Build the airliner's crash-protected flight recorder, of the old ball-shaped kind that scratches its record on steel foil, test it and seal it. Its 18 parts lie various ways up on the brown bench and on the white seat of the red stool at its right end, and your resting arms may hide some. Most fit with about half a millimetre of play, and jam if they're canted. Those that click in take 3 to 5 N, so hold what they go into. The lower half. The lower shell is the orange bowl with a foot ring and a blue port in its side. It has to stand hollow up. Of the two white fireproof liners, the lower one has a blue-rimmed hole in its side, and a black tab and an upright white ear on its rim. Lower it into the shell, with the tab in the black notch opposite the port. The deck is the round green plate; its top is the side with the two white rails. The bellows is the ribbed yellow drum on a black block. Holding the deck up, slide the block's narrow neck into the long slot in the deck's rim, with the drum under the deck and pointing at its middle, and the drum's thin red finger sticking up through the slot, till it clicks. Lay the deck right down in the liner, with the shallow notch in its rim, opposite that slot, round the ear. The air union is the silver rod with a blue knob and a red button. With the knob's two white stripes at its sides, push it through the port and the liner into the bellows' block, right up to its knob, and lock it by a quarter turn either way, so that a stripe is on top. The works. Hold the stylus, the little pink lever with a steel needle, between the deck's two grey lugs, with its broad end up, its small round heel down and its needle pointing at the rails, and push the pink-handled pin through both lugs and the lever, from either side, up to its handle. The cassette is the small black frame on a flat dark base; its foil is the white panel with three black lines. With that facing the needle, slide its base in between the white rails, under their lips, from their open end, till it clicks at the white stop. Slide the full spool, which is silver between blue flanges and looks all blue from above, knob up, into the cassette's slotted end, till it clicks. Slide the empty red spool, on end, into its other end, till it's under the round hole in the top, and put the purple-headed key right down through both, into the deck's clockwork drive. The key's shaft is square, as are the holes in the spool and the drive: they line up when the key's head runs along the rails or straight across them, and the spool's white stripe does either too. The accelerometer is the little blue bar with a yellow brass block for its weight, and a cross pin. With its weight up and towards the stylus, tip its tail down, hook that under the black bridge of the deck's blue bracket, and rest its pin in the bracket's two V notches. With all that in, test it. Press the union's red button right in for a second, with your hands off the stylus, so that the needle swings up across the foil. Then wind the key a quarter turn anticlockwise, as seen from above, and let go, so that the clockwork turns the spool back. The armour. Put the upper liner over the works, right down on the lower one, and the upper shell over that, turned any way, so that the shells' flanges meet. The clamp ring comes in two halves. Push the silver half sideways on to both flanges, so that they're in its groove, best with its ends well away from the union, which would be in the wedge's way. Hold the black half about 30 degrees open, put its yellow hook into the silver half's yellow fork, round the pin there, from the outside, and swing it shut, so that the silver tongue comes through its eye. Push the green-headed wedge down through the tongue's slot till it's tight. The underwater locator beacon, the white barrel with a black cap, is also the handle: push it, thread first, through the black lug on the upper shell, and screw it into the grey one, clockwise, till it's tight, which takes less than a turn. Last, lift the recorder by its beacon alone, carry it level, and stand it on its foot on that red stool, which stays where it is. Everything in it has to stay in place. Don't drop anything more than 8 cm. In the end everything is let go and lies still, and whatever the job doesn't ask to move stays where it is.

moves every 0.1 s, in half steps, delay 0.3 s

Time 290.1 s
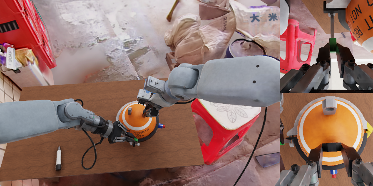C561 R504684329467594504520503598029e587554285 L498694306579561489514500599010e398580271

L502506502
L502506500e492512499
L500506500e490514497
hold
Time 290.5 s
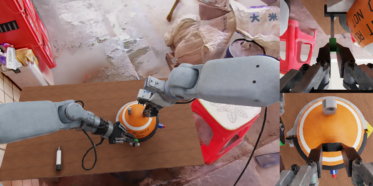C561 R504684329467594504520503598029e587554285 L499695306579560489514500599010e397581272

hold
hold
hold
L500508500
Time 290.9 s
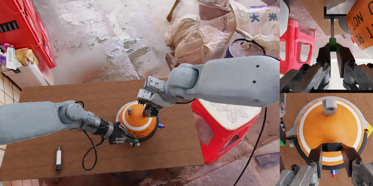C561 R504684329467594504520503598029e587554285 L499696306579560489514500599010e397582272

L500516500500498502491
L500518500501498504491
L500518500501500504491
L500518500499500504491
L500518500
L500514500
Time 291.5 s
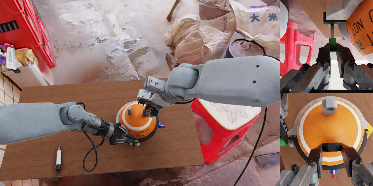C561 R504684329467594504520503598029e587554285 L499699306578562490514499599010e397583273

L500512500502500502491
L500512500
L500512500
L500512500
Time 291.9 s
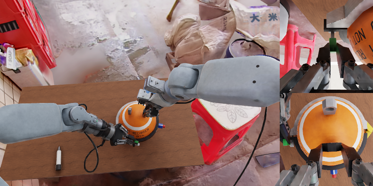C561 R504684329467594504520503598029e587554285 L499701306577563490514499599010e398584275

L500514500
L500512500
L500510500
L498508500
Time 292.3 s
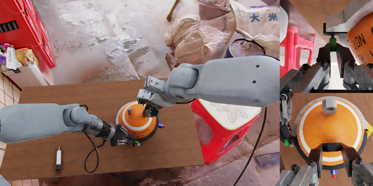C561 R504684329467594504520503598029e587554285 L499703306577563490514499599010e398585275

L498508500
L498508500
L498508500
L498508500
L498508500
L498508500
L498508500
L498508500
L498508500
L498508500
R500500500500500500515 L498504500500500502516
R500500500500500500515 L500500500500500500516
R500500500500500500512 L500498500500500500512
hold
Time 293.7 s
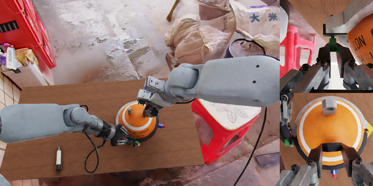C561 R504684329467594504520503598029e587554285 L499703306577563490514499599011e399585276

R513476496502498500500 L478484501498498500500
R523452493504498501500 L457468503498498502500
R534452490517494506500 L444466495491488509521
R538464485527488512500 L440472480482482514521
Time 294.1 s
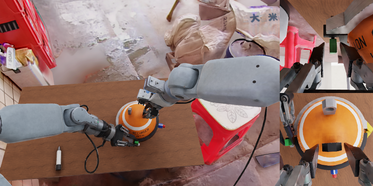C561 R505682329466594504519503598042e590553283 L497702305577563489514500599024e397583273

R529484480515492508500 L462482479487490508514
R525492481519492509500 L468488480487486510500e505464476
R530490484529486510500 L458492468480480516500e508456471
R536494472529486512500 L448492463477480519500
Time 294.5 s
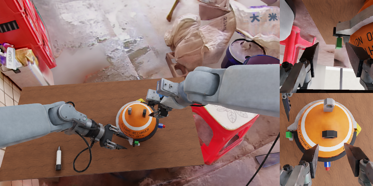C561 R511674327461591514515491599042e601551273 L487697304573567489506509599044e394577265

R533494476530488514500 L450492467478478517500
R532504484530492516500e587552455 L451494474478476517500
R531510492530494516500e583562466 L449496475478476517500
R525528507530498518500 L448496481481476520500e521458480
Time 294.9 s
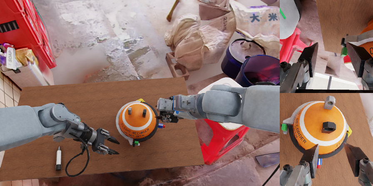C561 R518672325451581531506468595042e615556264 L477697298566574489488525596044e395570259

R521544523530502518500 L447496485481474520500e528456485
R519562525526500517500 L445498485481474520500
R517568528526498517500 L445500487481474520500
R521564527526496515500e529598544 L447500487482474518500
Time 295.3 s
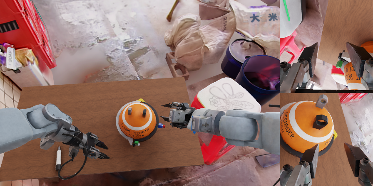C561 R523675329440564549509445583042e628569262 L465697294557581488466537587044e397563254

R522558517526492513500e526594532 L447498491484474518500
R526536505531490508500 L444498493483474520500e530470500
R531526492532488502500 L444500497485472520500e536470505
R531514478533488498500 L442502499485472522500
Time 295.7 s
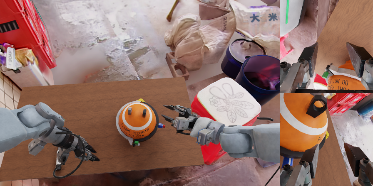C561 R525685334430543557513429569042e633585269 L454698291548586486445542572044e402558253

R536508474533492496500 L441500501485472522500
R536500470533494494500e537542450 L443498505487472521500
R536498468533494494500e540542437 L441500504489472521500
R538492469535496496500 L441502506489472521500
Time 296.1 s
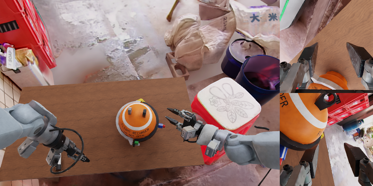C561 R530687331425527560508413549042e638595267 L442698289538591484426540554044e407553253

R538492469535496494500 L442504509489470521500e560482538
R537494466533496494500 L440512512489470523500e570486553
R536490470533498494500e521528446 L434520508489472525500
R529494476527498493500e518524452 L436526510489472523500
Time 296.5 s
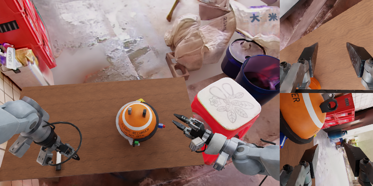C561 R537685323423514562502403525042e644602257 L430699291529594483411533533044e413550256

R524494483523498497500 L440530514489470521500e550518565
R513496492512498498500 L439536518491470521500e555528574
R508504499 L437540516491474521500
L459528509494484513500
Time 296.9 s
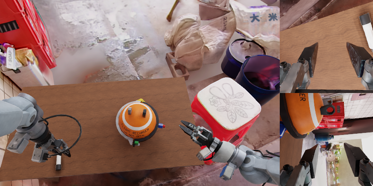C561 R542682318421503561499400503042e647605250 L418703293518597481402520510044e423551267

L468524510496488512500
L470526512496486512500e522524535
L470526510496486512500e520526535
L473520507497490510500
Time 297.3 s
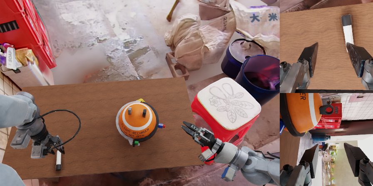C561 R544683318421503562498400503042e647606249 L409709295510597479401509495044e429557277

L481512504497494506500
L485510506499494506500
L485510506499494506500
L488510502499496504500
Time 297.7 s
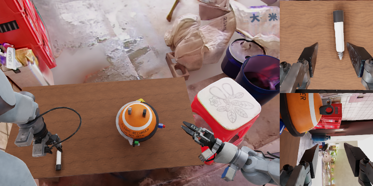C561 R543683318421503562498400503042e647606249 L404714297506597477401503487044e431561282

L488508502499496504500
L489508505499496504500
L489508505499496504500
L490508503498496504500
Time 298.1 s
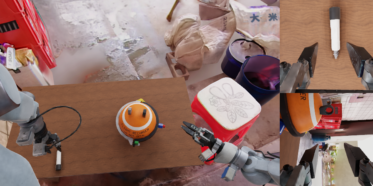C561 R543683318421503562498400503042e647606250 L402715297504597477401501483044e431563284

Re497498510 L492504501
Re497498510 L494502501
hold
hold
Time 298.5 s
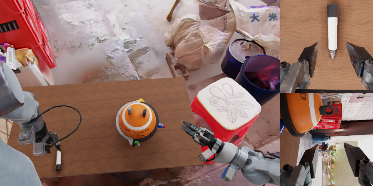C561 R544682318421503562498400502042e647606250 L401717298503597476402499481044e432565285

hold
L499520496500498502488
L499538494500498502488
L501538490500500500491
